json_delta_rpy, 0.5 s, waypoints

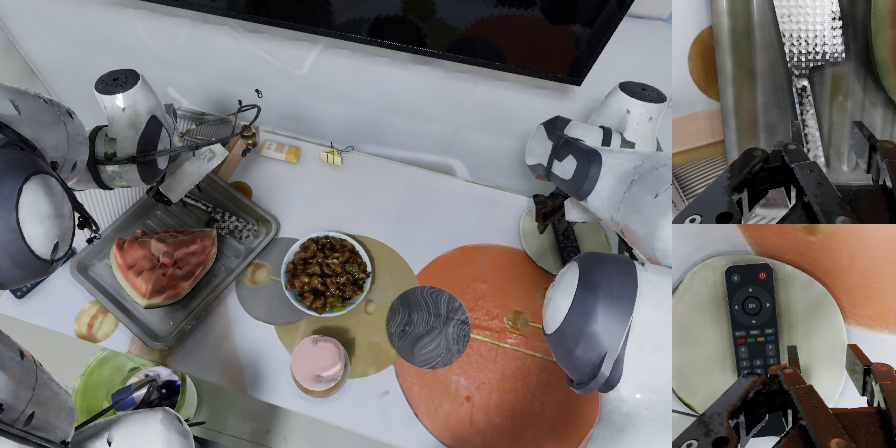R 624 -342 72, -16 -1 -99, -26 97 4, 40. L 513 412 61, 2 -4 -100, -92 40 -3, 41. Camera 78 -29 951, 45 12 -89, 25 -97 0

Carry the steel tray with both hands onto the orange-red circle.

{"right": {"position": {"x": -68.4, "y": 144.6, "z": 31.1}, "rotation": {"roll": 6.3, "pitch": -2.2, "yaw": -10.1}, "grip": 0.46}, "left": {"position": {"x": -33.7, "y": 66.6, "z": 9.9}, "rotation": {"roll": -8.4, "pitch": -6.9, "yaw": -31.6}}}
